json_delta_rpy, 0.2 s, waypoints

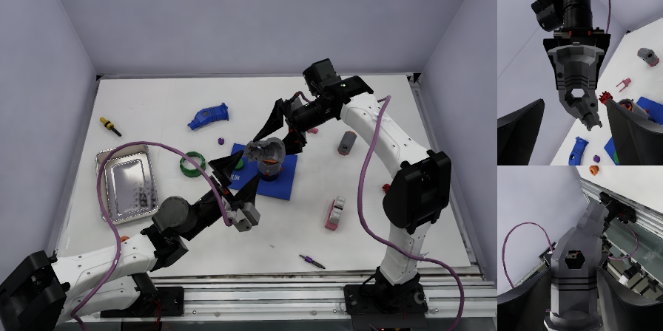R 303 -1 265, -15 85 -50, -42 -51 -75, 51. L 235 39 276, 58 -79 22, -42 -52 -75, 70. Camera -155 47 969, 50 -1 -87, -1 -100 1

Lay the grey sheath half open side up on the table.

{"right": {"position": {"x": 0.5, "y": -0.4, "z": 2.3}, "rotation": {"roll": -0.2, "pitch": -0.4, "yaw": 0.2}, "grip": 0.11}, "left": {"position": {"x": 0.0, "y": -0.3, "z": 0.4}, "rotation": {"roll": 0.0, "pitch": 0.4, "yaw": -0.1}}}
